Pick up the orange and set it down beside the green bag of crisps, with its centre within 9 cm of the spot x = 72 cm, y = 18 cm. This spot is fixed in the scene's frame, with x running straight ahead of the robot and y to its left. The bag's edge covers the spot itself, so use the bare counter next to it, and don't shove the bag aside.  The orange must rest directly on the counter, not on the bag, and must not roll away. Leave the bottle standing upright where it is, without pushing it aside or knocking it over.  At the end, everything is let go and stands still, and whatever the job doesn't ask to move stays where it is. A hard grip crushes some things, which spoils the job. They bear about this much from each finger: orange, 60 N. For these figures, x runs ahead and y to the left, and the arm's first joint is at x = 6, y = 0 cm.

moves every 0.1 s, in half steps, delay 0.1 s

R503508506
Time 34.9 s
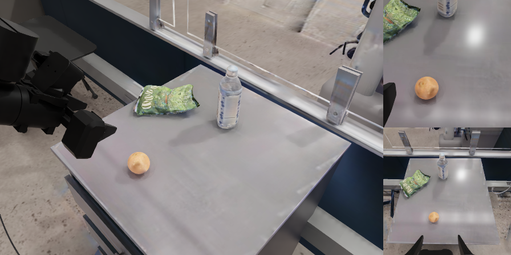C543 R460587353552565556573501431086

R513528521499498501500
R524556538497496503500
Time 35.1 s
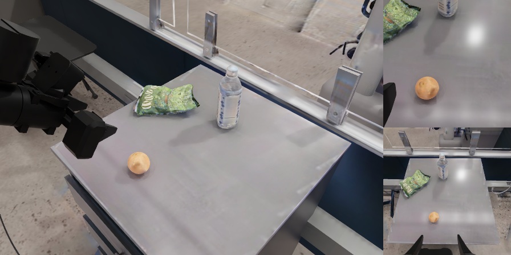C543 R460589354551565556573501432086

R528582554497496503500
R526606561497494503500
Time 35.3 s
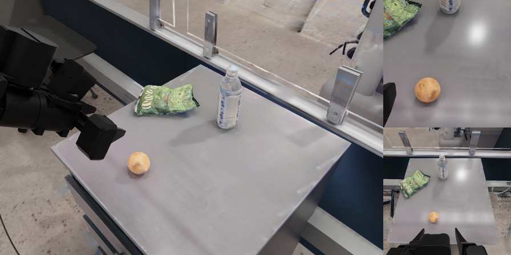C543 R462595359550566556574502433086

R521622561494492503500
R512630555494492503500
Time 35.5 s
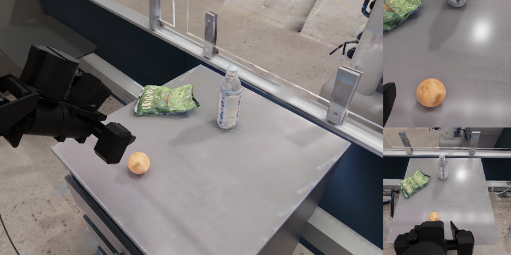C543 R465607365547567557576502435086

R502628545494494503500
R494620534497494503500
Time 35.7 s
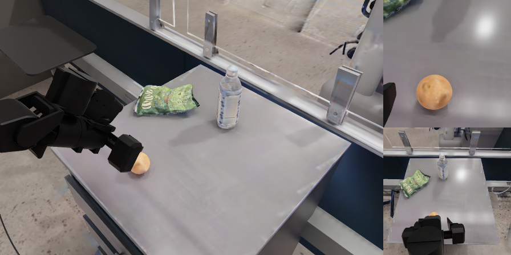C543 R465620370545569557577502437086

R489602523497494503500
R489578514
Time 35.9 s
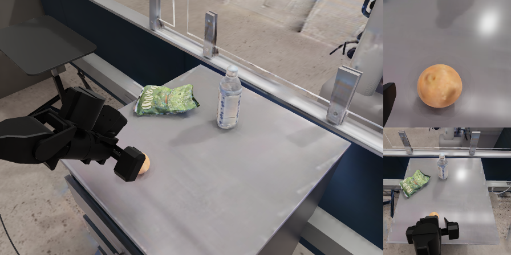C543 R464632373543571556579501438086

R491546506499498501500
R497516503
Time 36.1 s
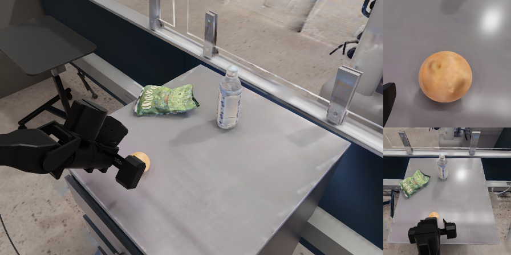C543 R463639374542571557580502440086

hold
hold
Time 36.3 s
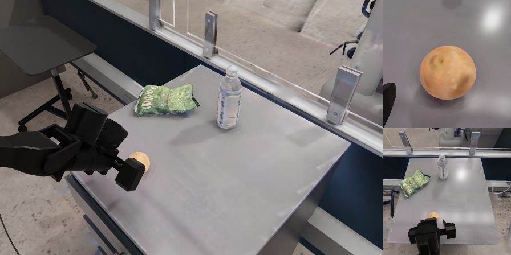C543 R463641374541571556580502440086

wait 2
R504508507
R506518514
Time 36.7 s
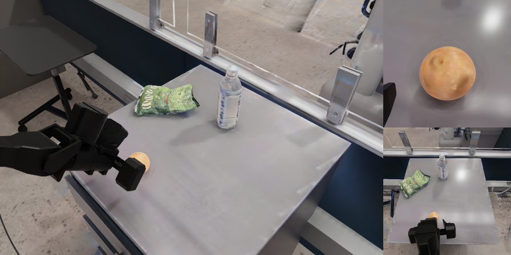C543 R463641375541571556580502440086

R508522517
R506518514
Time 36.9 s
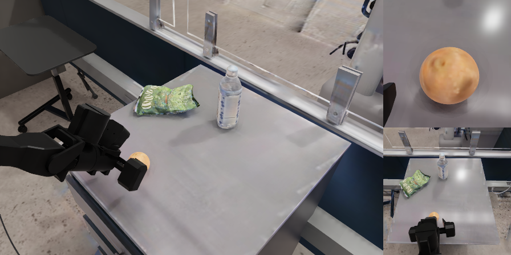C543 R463643376541571557580502440086

R507518513
R511520514
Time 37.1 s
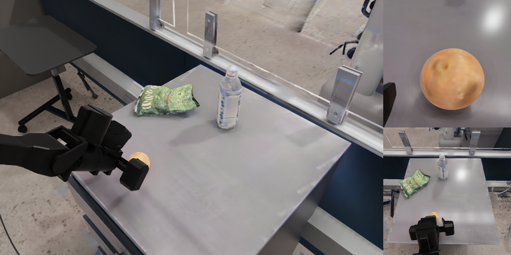C543 R464645378541571557580502440086

R511524514
R508520511
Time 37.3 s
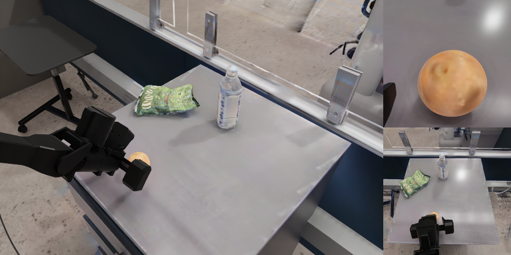C543 R465647379541572557580502440086

R508520511
R510520513499498499500
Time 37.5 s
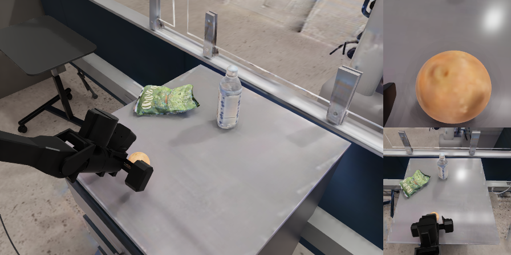C543 R466649380541572556580502440086

R511524514
R507514510
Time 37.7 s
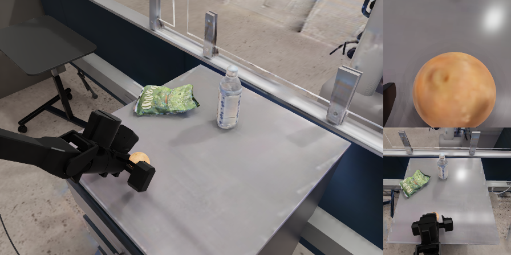C543 R467652381541572556580501440086

R504510504
R504508504
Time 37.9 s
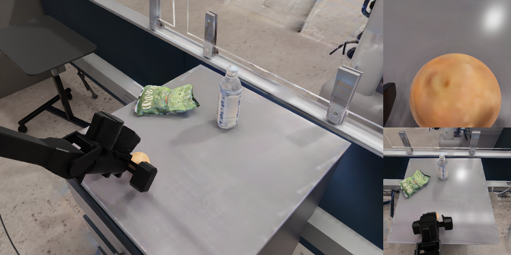C543 R467653382541572556580501440086

R504506504501500501460
R501502501500500500460
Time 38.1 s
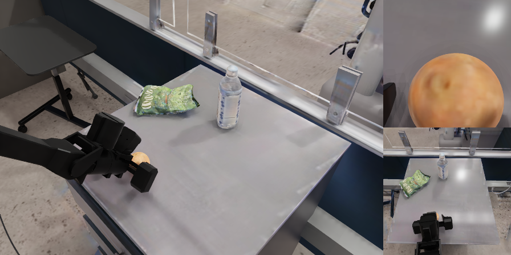C543 R468654383541572556580501440079

R501498501501500499471
R500502500500500500492
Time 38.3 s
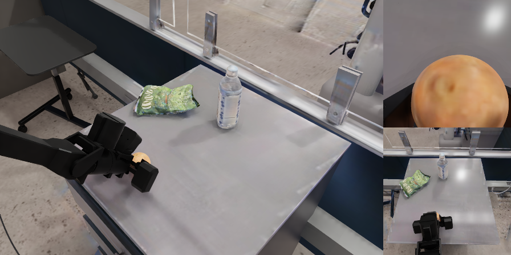C543 R468654383541572557580501440050

R500500500500500500494
R500500500500500500494
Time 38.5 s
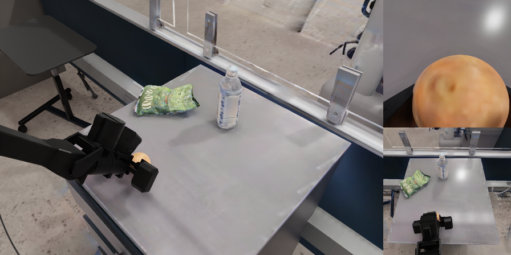C543 R468654383541572557580501440048

R500500500500500500494
R501488501500500500504
R501474501
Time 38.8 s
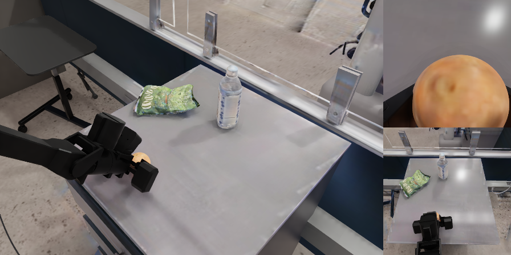C543 R468654383541572557580501440048

R504456510
R510446518
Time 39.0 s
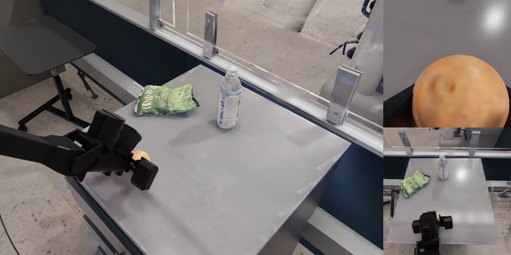C543 R468651383541572556580501440048

R514452526
R514456531
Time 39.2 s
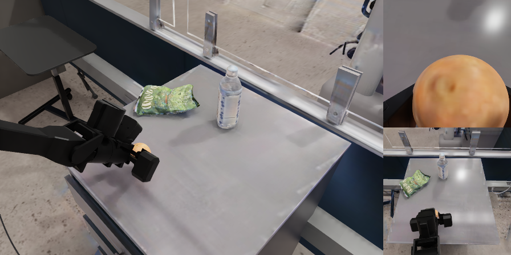C543 R469646385540572557581501441048

R508476520
R503492506
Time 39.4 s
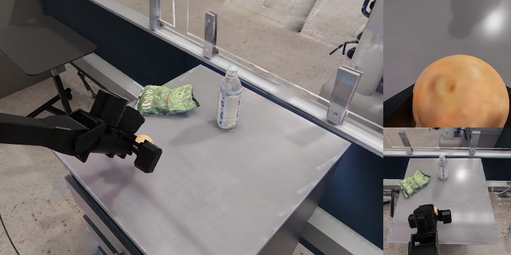C543 R470642388541572557581501441048

hold
hold
